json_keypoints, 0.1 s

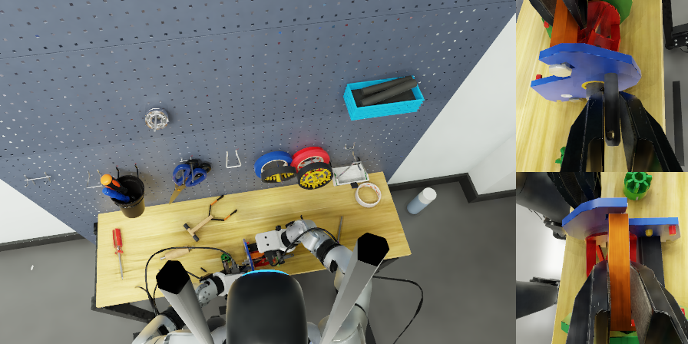R 251 -18 71, -15 63 -76, 98 22 -2, 13. L 212 40 48, 47 -67 -58, -86 -21 -46, 10. Camera 6 17 1128, 43 -3 -90, -4 -100 1
{"right": {"points": [269.8, -93.3, 162.2, 235.2, -21.5, 71.0, 267.3, -14.4, 70.4]}, "left": {"points": [156.5, 121.0, 116.9, 199.5, 37.3, 40.9, 225.3, 43.5, 54.5]}}

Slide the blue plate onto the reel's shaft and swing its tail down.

{"right": {"points": [269.8, -93.3, 162.2, 241.5, -20.1, 70.9, 261.0, -15.8, 70.5]}, "left": {"points": [156.8, 121.1, 117.0, 203.7, 38.4, 43.2, 221.1, 42.5, 52.2]}}
